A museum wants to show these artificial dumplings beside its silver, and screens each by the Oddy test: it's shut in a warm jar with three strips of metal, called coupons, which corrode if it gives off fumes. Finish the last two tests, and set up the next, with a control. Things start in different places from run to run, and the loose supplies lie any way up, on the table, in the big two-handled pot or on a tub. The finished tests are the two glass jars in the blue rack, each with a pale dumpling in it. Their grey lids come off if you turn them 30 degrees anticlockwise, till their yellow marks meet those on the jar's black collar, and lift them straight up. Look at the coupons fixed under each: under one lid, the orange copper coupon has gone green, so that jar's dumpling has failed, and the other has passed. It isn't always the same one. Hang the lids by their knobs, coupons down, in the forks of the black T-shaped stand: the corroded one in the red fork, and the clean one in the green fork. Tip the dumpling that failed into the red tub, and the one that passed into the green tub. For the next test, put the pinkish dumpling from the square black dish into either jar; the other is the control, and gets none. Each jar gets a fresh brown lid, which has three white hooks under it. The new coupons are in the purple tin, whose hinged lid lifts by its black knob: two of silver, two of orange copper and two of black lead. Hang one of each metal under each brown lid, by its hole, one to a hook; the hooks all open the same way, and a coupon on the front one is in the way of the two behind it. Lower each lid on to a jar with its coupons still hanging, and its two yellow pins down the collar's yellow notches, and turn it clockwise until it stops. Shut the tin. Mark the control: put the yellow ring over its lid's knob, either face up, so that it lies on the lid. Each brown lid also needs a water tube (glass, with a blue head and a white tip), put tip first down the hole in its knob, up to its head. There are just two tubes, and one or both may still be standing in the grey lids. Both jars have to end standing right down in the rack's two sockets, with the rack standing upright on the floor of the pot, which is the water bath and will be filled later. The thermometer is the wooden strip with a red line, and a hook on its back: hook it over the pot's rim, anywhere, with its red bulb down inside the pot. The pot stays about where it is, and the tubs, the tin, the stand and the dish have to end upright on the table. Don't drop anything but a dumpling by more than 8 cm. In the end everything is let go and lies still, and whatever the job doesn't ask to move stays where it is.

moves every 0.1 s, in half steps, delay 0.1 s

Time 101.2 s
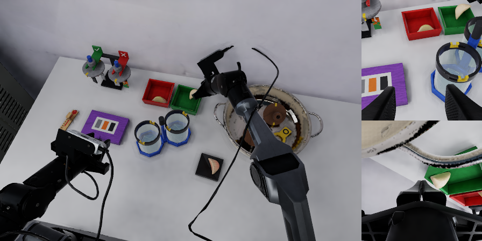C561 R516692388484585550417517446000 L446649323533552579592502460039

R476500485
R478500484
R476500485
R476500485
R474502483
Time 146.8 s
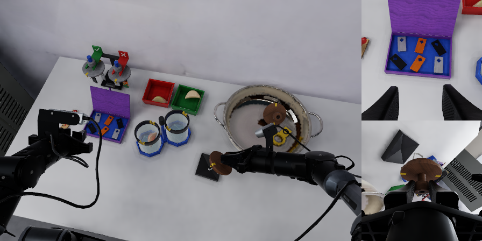C561 R524673316424558529436443448027 L430652329508572569599501487034

L533562567467474499500
L533566575469466499500
L533568575478456501500
L532568573486452503500
L530568571495450503500
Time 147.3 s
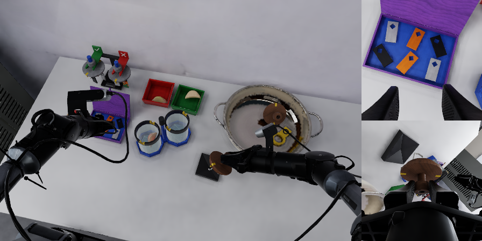C561 R524673316424558529436443448027 L437666342497586552600499508034

L530570571501450504500
L527572566503456503500
L525572560505462505500
L516566546503472505500
L511558530499482506500
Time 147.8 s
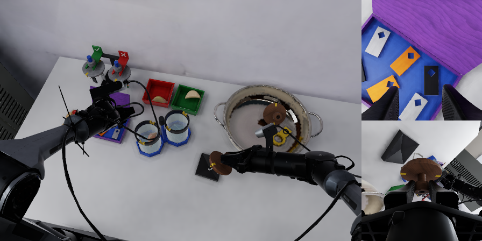C561 R524673316424558529436443448026 L443681355480586547592501538034

L503536516499490506500
L502516508499496504500
L498504502
hold
hold
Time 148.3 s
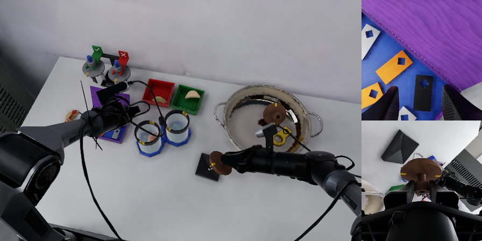C561 R524673316424558529436443448026 L445687358476585546590502544034

hold
L496520499
L494538499
L494546499
L495548495
L497532497
L499518496
